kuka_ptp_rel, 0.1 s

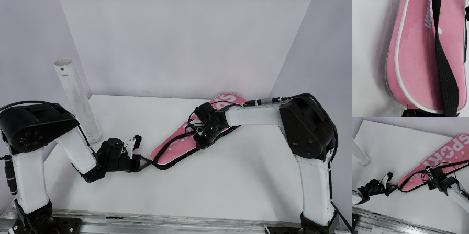R joints 40 120 83 -34 0 2, 354 -99 42, 25 22 -94, -62 79 2, 17. L joints -39 110 23 54 17 -35, 266 124 22, 43 -74 -52, -42 -68 61, 0. Camera -174 7 670, 75 1 -66, 3 -100 2

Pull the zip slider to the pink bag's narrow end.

R: GRIP(10.6)
